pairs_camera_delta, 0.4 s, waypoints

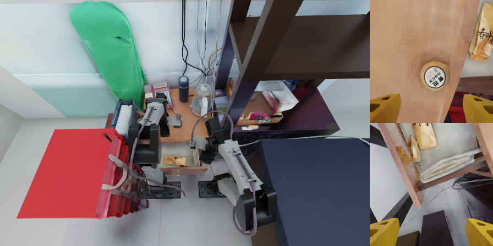R 101 149 803, -22 41 89, 33 -83 46, 60. L -110 35 903, 6 47 88, 12 87 -48, 56. Camera 1236, 0 -48 -88

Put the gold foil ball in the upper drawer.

R: position x=+0 y=+0 z=+0 grip=+1 | L: position x=+4 y=+38 z=+43 rotation rx=-2.3 ry=-0.2 rz=-0.2 grip=-1
